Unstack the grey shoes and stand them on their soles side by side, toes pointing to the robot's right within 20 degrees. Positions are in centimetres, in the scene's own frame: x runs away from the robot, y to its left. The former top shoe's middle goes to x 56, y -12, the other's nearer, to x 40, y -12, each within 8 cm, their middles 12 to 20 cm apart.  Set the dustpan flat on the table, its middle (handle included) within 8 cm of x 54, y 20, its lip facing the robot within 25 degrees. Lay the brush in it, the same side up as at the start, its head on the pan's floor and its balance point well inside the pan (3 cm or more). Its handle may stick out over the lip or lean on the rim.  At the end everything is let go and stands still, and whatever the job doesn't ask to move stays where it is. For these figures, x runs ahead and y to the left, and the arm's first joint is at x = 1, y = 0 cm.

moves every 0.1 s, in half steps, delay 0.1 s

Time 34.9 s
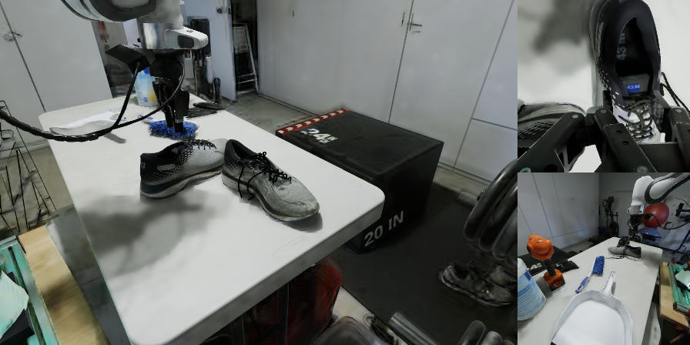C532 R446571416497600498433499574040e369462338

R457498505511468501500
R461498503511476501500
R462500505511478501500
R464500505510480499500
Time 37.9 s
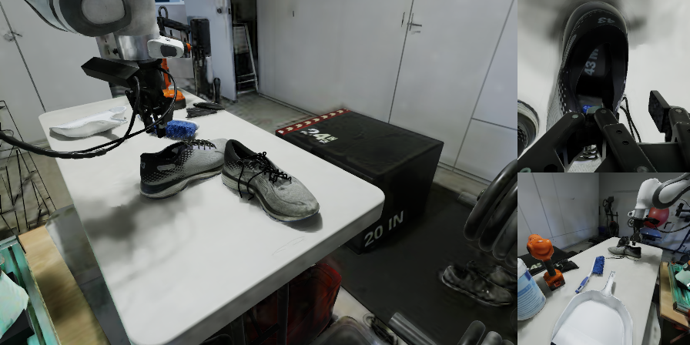C532 R435579419497600503417496556040e366462335

R499562504
R499548504
R499540504
R497536503
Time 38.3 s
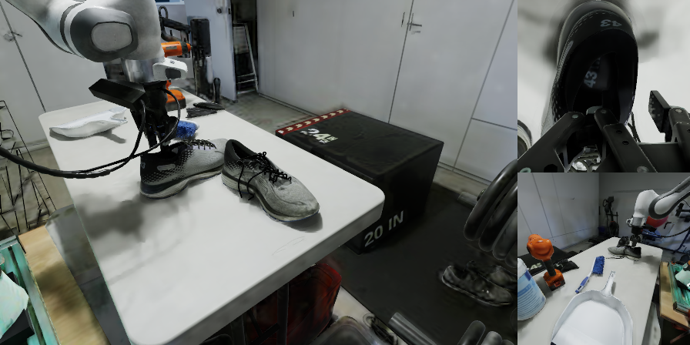C532 R435588419496600502417495556040e370462340

R495536504
R495532504
R497530503
R497528503
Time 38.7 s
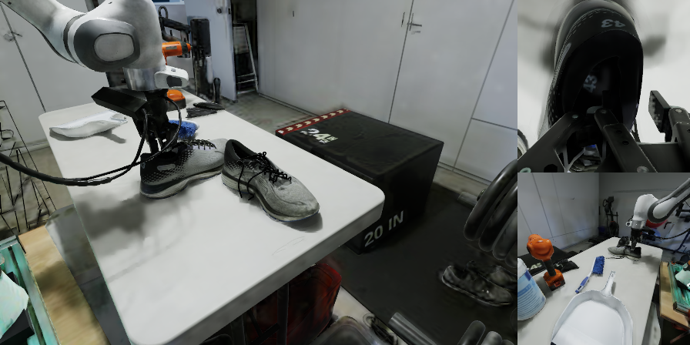C532 R435592419496600502417495556040e372462342

R497526503
R497526503
R494520502
R494514502
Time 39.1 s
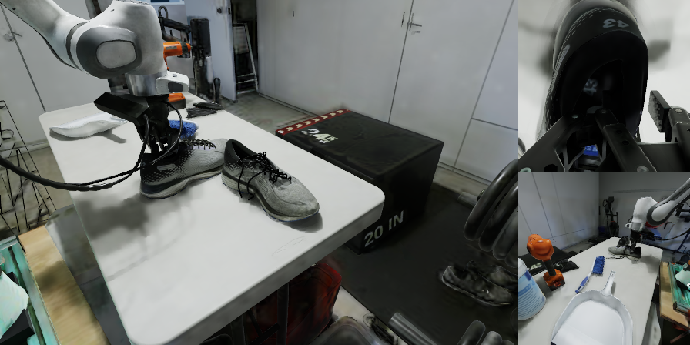C532 R435595419496600502417495556040e373462343

R494510502
R497508503
R497506503
R496506501
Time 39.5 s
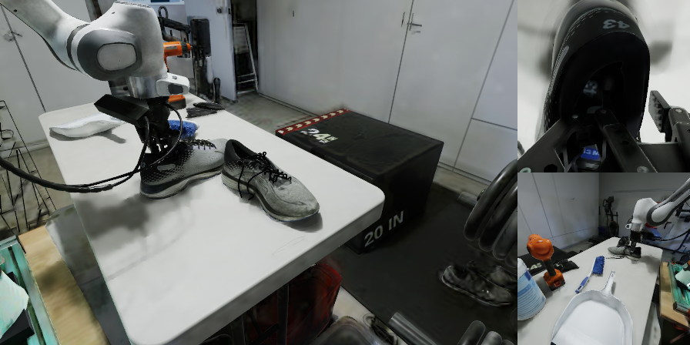C532 R435595419496600502417495556040e374463344

R496504501
R497502503
R497502503
hold
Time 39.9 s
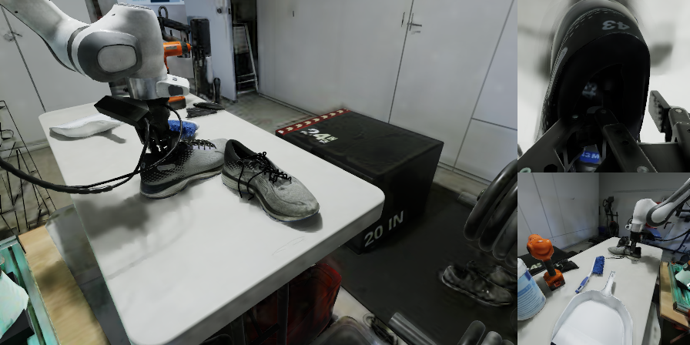C532 R435596419496600502417495556040e374463344

hold
hold
hold
hold
R502498499499502498460
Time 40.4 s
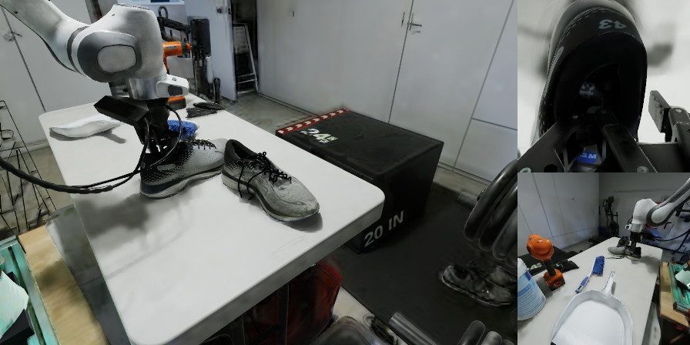C532 R435596419496600502417495556040e374463344

R502498499499502498460
R499500498499502498462
R499500498500502500472
R499500498500502500480
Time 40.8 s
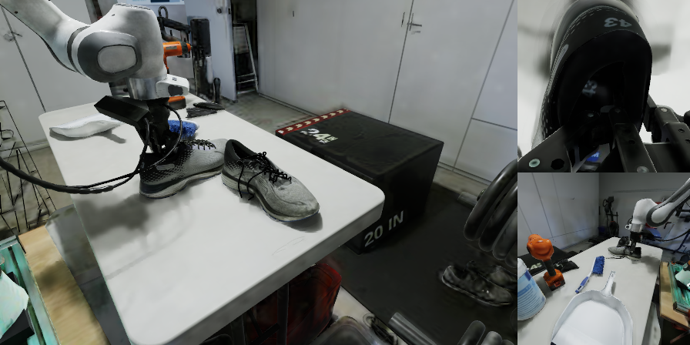C532 R435596419496600503417495556020e374463344

R499500498500502500480
R499500498500502500480
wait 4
R499478498
R499456498
R499422498
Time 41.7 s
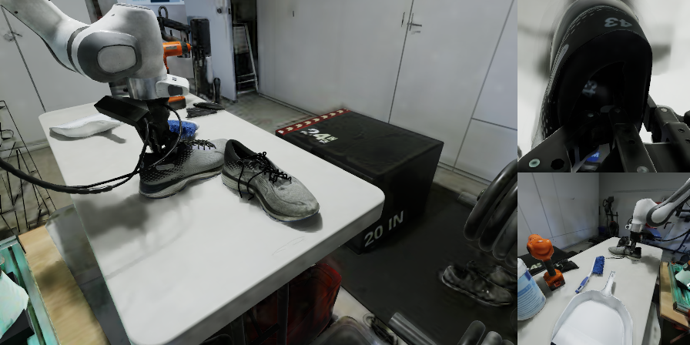C532 R435596419496600503418495557020e373462343

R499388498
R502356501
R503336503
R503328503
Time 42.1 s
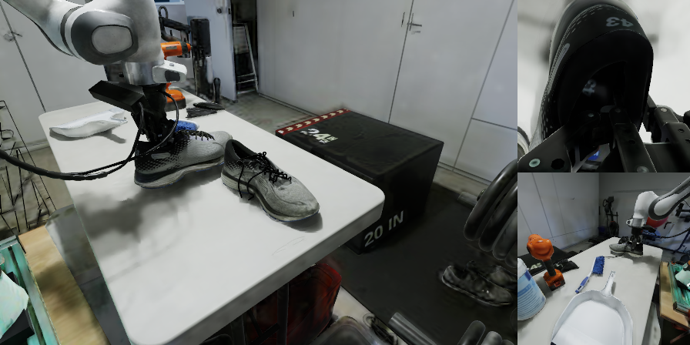C532 R435582419496600503418495557010e368462337

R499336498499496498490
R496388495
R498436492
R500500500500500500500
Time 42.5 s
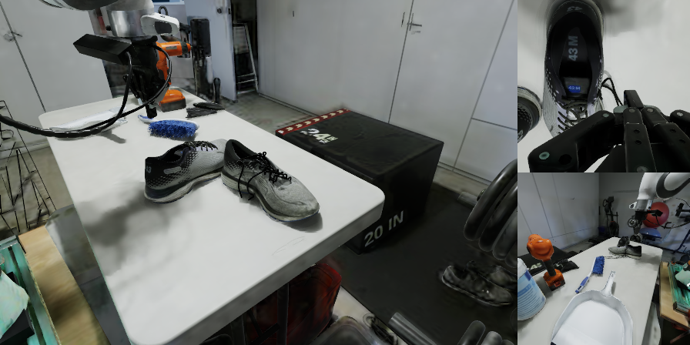C532 R435563420498600506418495557000e361462330

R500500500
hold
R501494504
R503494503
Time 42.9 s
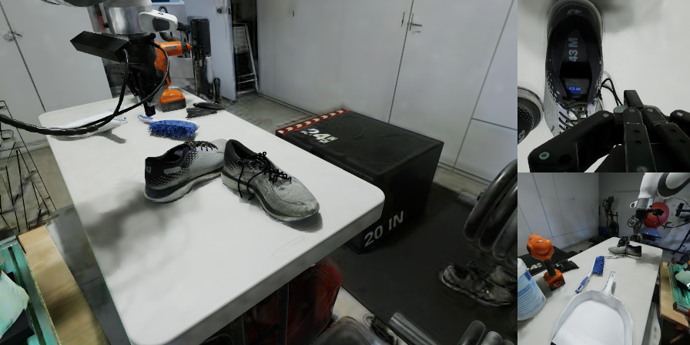C532 R434563420497600505419495558000e360462329

R503494503
R508508498500492500540
R510520493498488501540
R512524490498486501538
R517528487498484499529
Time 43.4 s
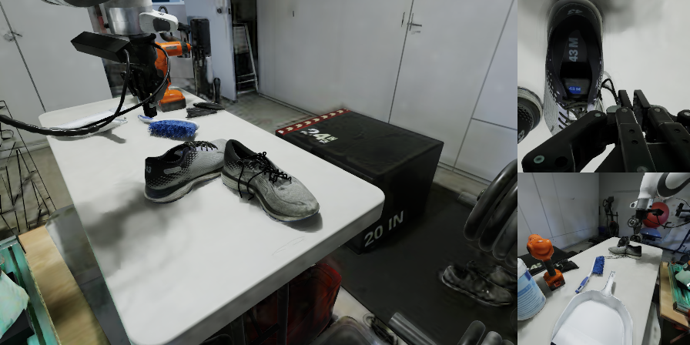C532 R435564419497600505418494556019e361462330

R518528484498484499520
R518524482498484499512
R518522482495484497500
R518520482495484497500
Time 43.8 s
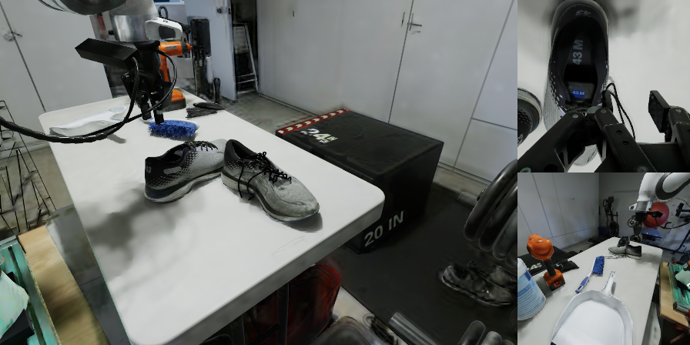C532 R436567417496600504415494553039e362462331

R519520482495484497500
R519518482497486497500
R516514485497488497500
R513512488497490497500
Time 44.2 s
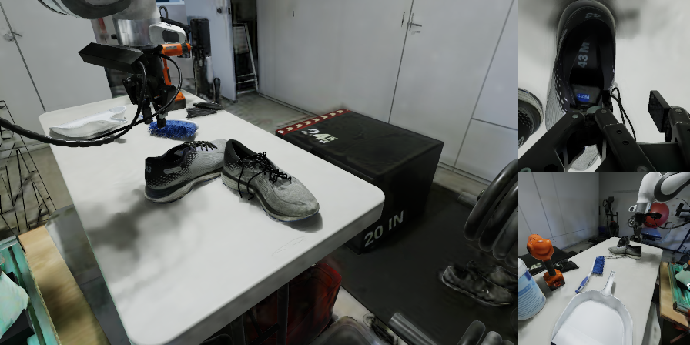C532 R437569416495600503413494549039e363462331

R512508490497490497500
R510508493497492497500
R510508493497492497500
R510508493497492497500
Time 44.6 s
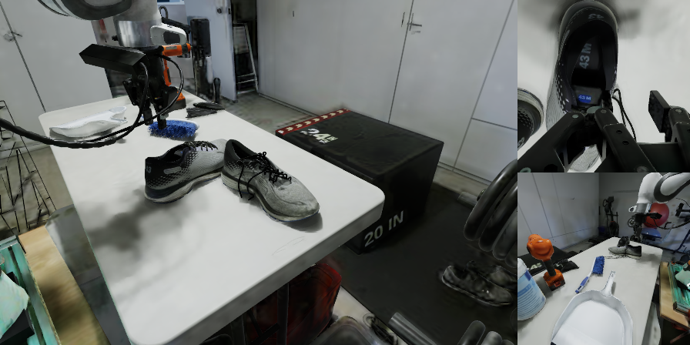C532 R437569416495600503413495548039e363462331

R508506493499494498500
R506504494
R505502494
R503500497
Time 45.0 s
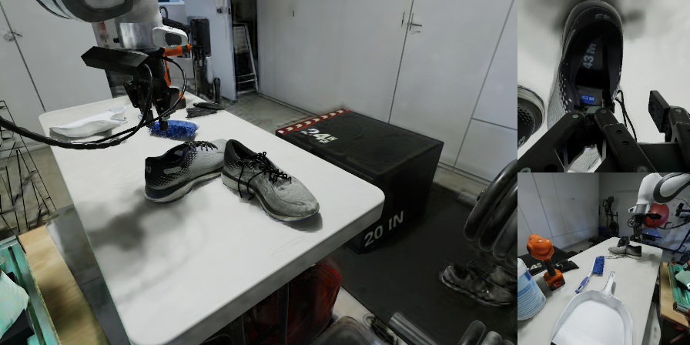C532 R438570415496600502411495546039e364462331

hold
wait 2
R499528498
R497558497
R497556497
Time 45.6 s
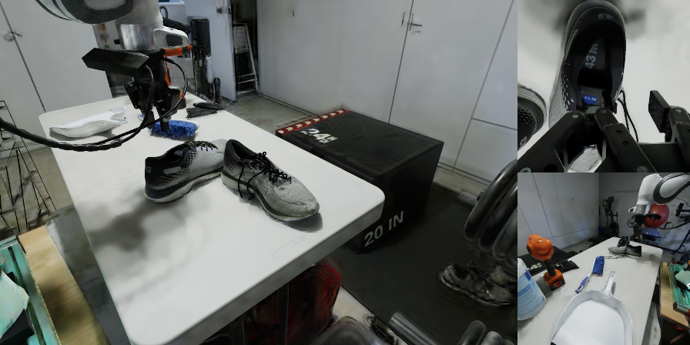C532 R439572415497600503411496546039e365462332

R495570497
R496570501
R497570503
R495552504
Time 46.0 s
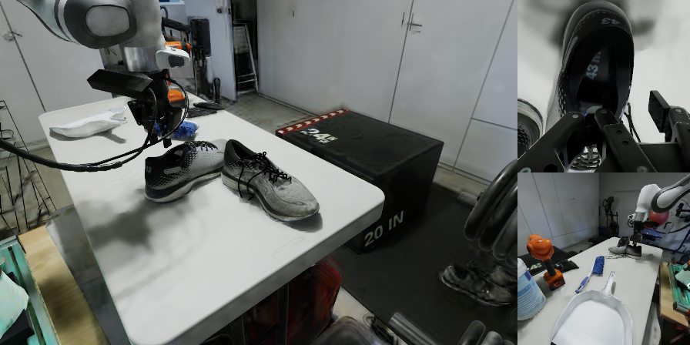C532 R439583414497600502411496546039e367462335

R494544506
R494536508
R494534508
R492532509
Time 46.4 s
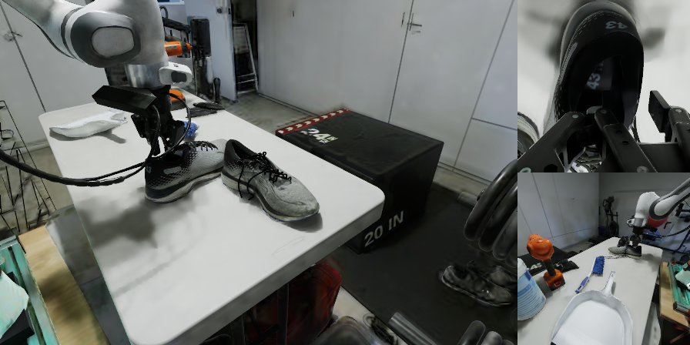C532 R439589413497600502411496546039e370462338

R492528509
R492524509
R492522509
R492520509
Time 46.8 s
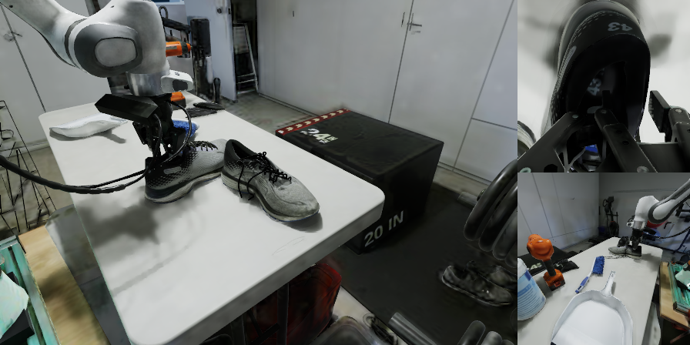C532 R439593413497600502411496546039e372462340

R492520509
R492514509
R492510509
R492504509
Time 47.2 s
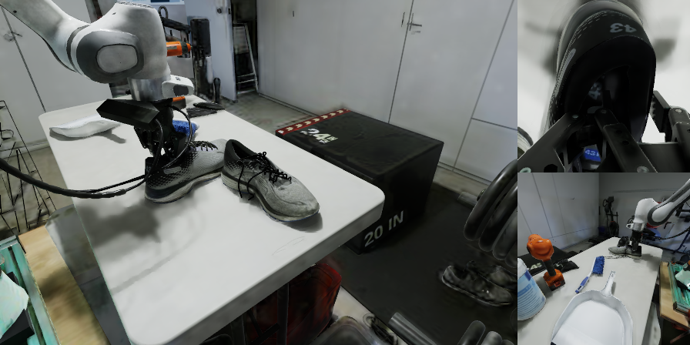C532 R439595413497600502411496546039e373462342

R492502509
R492500509
R492500509
R492502509
R492500509
R494500506
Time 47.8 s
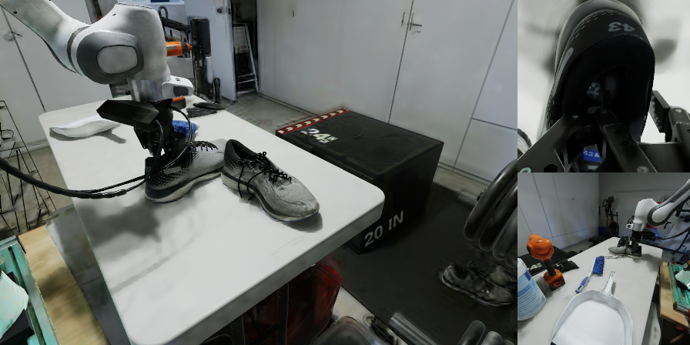C532 R438596414497600502411496545039e374462342

R495500506
hold
hold
hold
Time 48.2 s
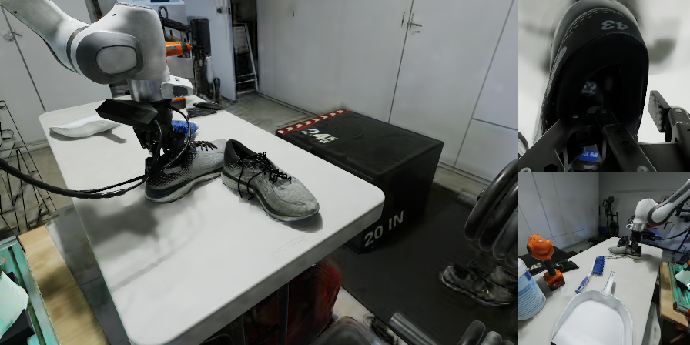C532 R438596414496600502411496546039e374462342

hold
hold
R502500499499500498460
R502500499499500498460
R502500499500500500462
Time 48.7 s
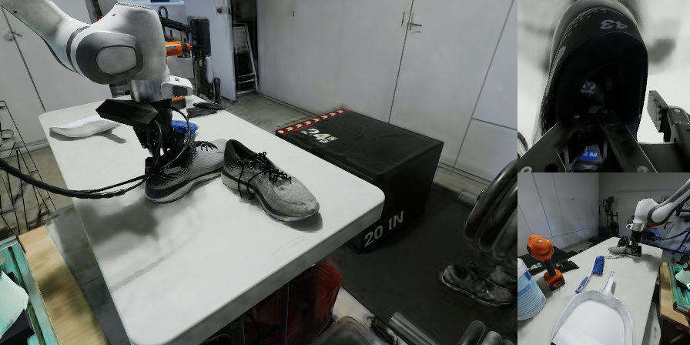C532 R438596415496600503411496546033e374462342

R499500498500500500471
R499502498500500500480
R499502498500500500480
R499502498500500500480
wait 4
R496478499
R492456502
R483422507
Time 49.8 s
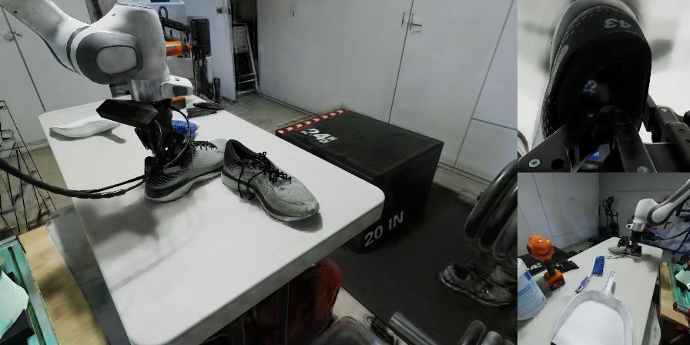C532 R438595415497600503411496546020e373462341

R474388512
R470356518
R465338521
R462330520
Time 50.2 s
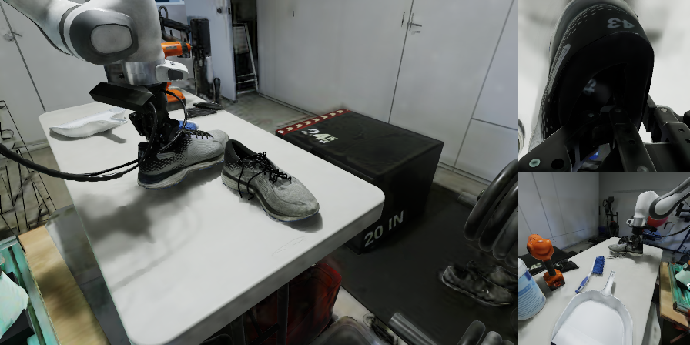C532 R434582418495600502411495545019e368462336

R459332517
R471376509
R482420501
R493458496
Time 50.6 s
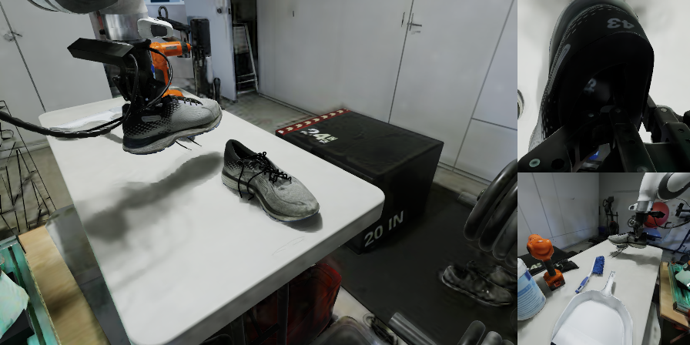C532 R430564421497600504410495544019e361462329

R496476493
R498480494
R498480494
R499478496
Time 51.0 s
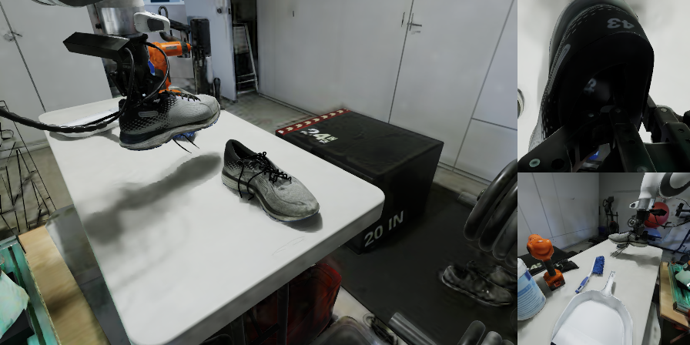C532 R429564420496600503411495545019e360463328

R501480498
R501484498
R501492498
R501498498
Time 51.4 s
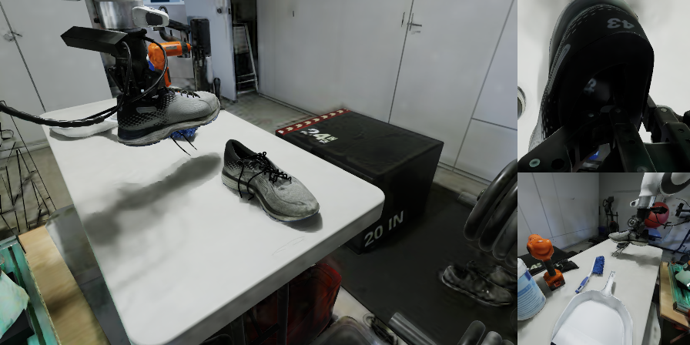C532 R429561420496600503411495546019e360463328

R501502498
R503504497
R503504497
R501504498
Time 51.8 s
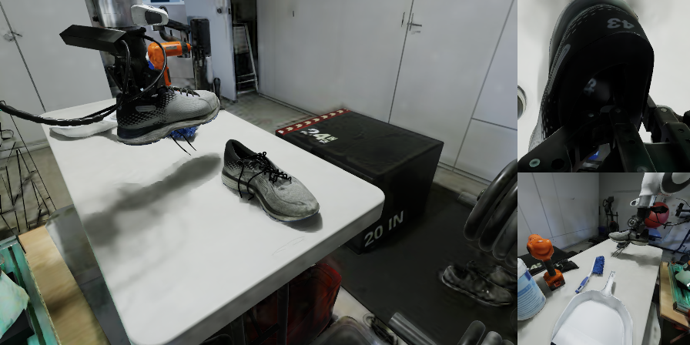C532 R429561420496600503411495546019e359463327

R501504498
R500504500
R500504500
R502504499
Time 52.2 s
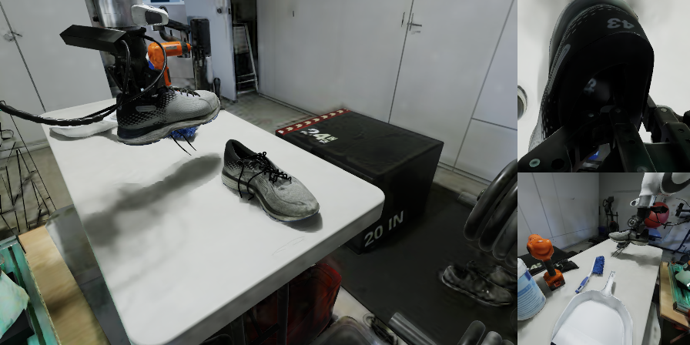C532 R429561420496600503411496546019e359463327

R502504499
R502504499
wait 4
R521502485500510500490
R539504469500522500490
R549504462502538499490
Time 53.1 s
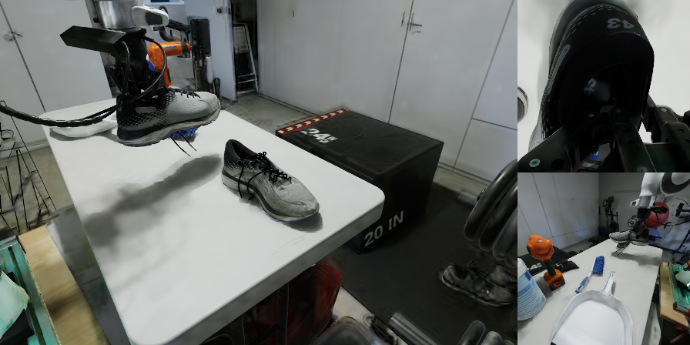C532 R431561418496600503413495549019e359463328

R550504460502548499490
R548504465502552499490
R545502468503554497490
R543502470503556497490
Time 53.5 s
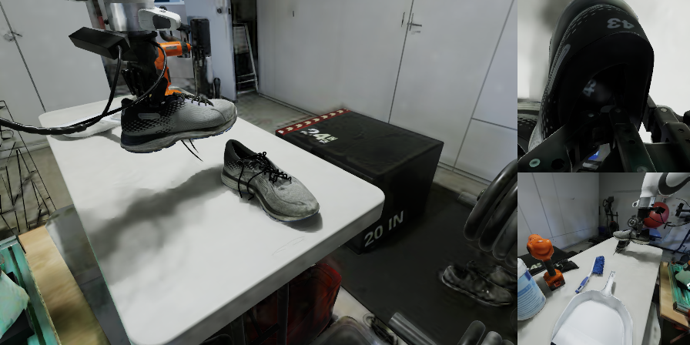C532 R438562412496600503428495569019e359463328

R543502470503556497490
R541502469504558499490
R543502468504558499490
R541504469504558499490
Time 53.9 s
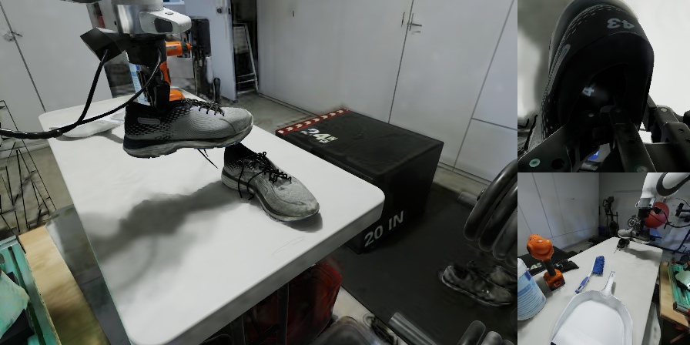C532 R444562407498600505450495587019e358463329

R541504469504558499490
R541504471504556499490
R541504471504556499490
R542506473504558499490
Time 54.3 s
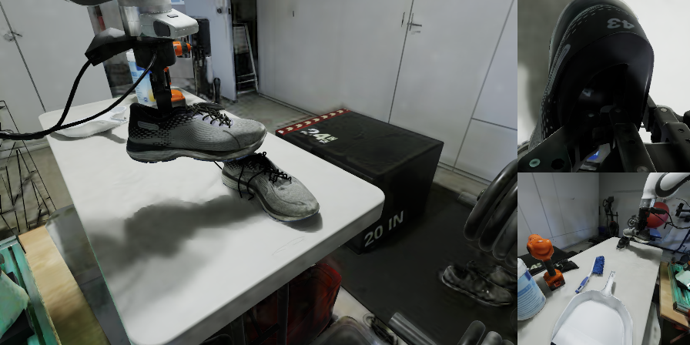C532 R450562402499600506477494597019e358463330

R544508472504558499490
R542512473504558499490
R542516473504558499490
R540522473504558499490
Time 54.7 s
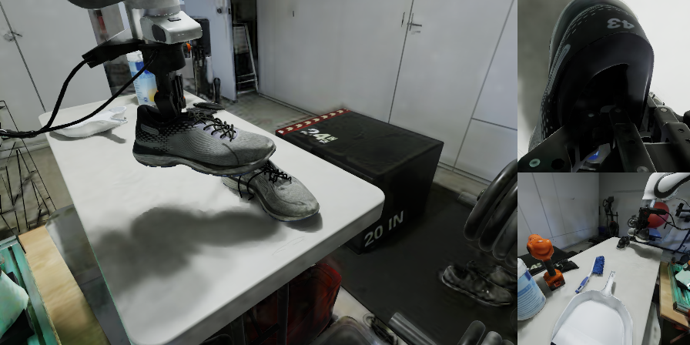C532 R457563397502600507506493600019e358463331

R538526474504556499490
R533534477504556499490
R530540481504556501490
R523546487504558501490
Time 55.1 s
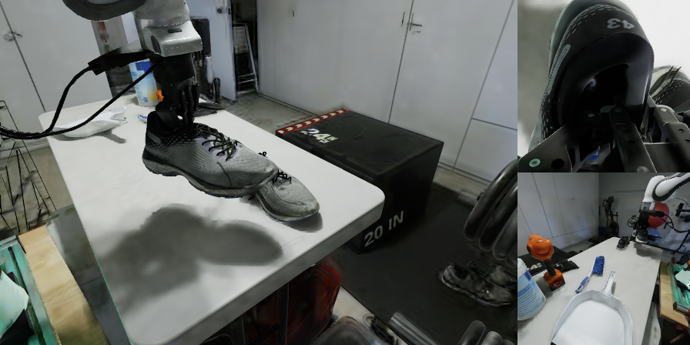C532 R462567392504600507533492594019e360462333

R519552492502558501490
R512568498502550501490
R507582502502540499490
R505582503502530499490
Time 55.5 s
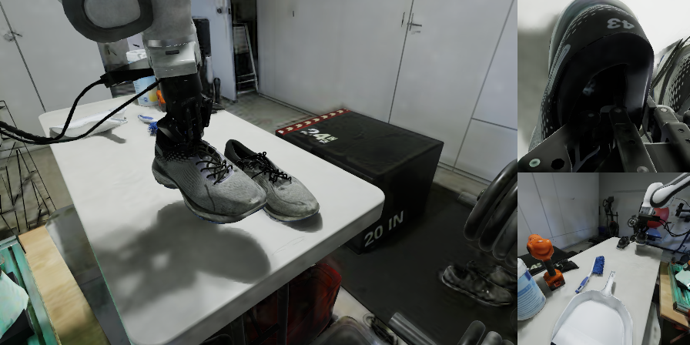C532 R465576390506600507556491582019e364462336

R501578502502520501490
R501566502502512501490
R501554504502508499490
R501544504504506499490
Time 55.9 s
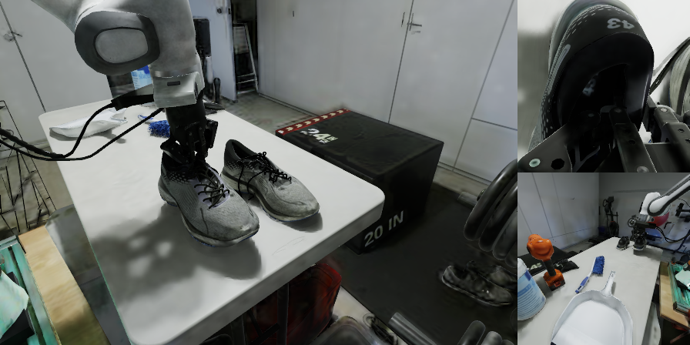C532 R465586390506600506561492579019e370462339

R499536504
R497530505
R497526505
R497524505
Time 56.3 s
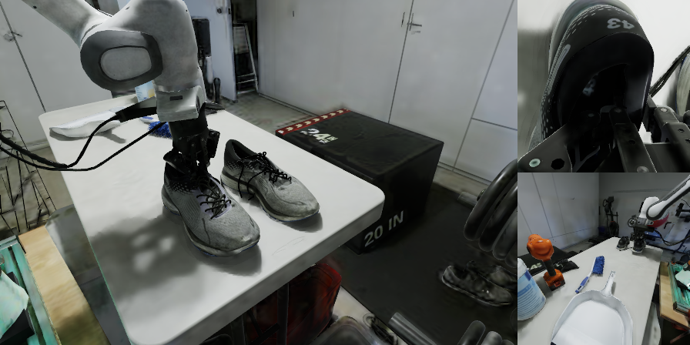C532 R466591390506600506562491578019e373462340

R497524505
R495524506
R495520504
R495514504
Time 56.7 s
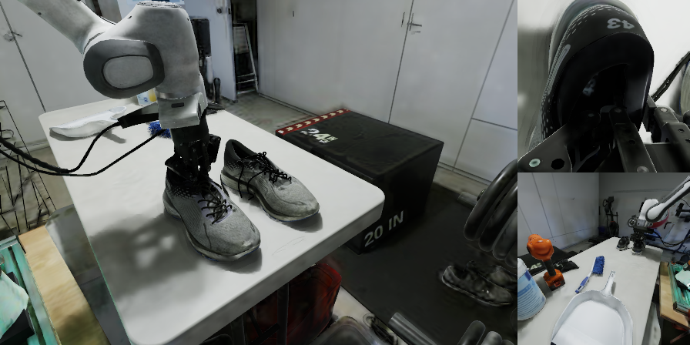C532 R466594390506600506562491578019e375462341

R495508504
R495506504
R495506504
R495506504
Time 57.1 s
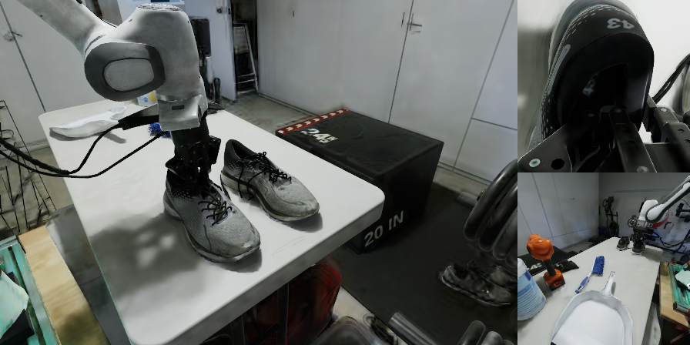C532 R466594390506600507562491578019e376462341

R495506504
R495504504
R495504504
R497502503
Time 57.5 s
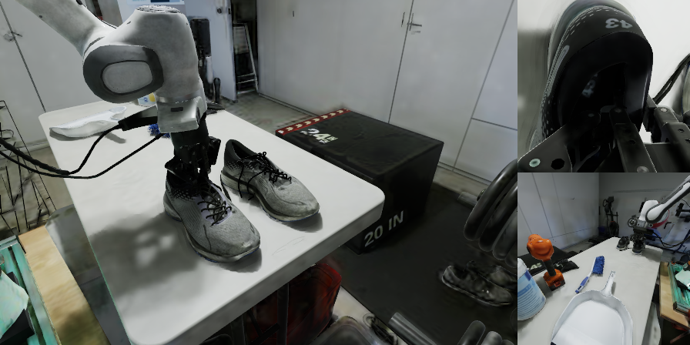C532 R465595390507599508563490577019e376462341

hold
R499500502498500501520
R499500502498498501521
R499500502498498501521
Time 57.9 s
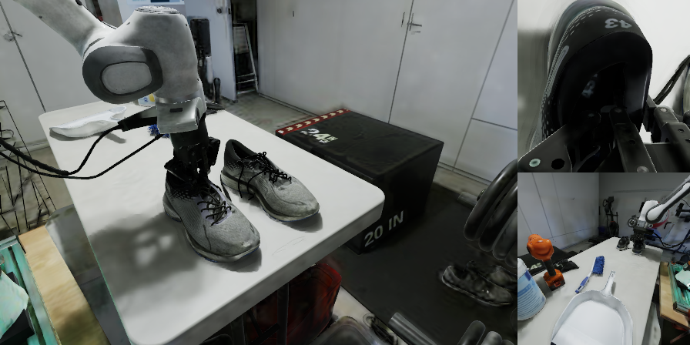C532 R465595391507599508563490577026e376462341

R500500500498500501514
R503500497498500501505
R503500495
R503500495
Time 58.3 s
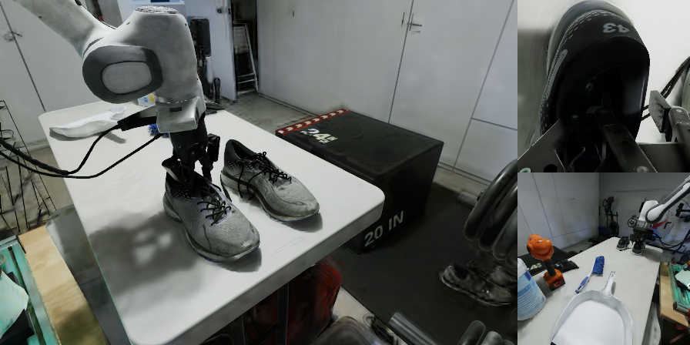C532 R465595391507599508563490577040e375462341

R503500495
R503500495
R503500495
R503500495
R501500496
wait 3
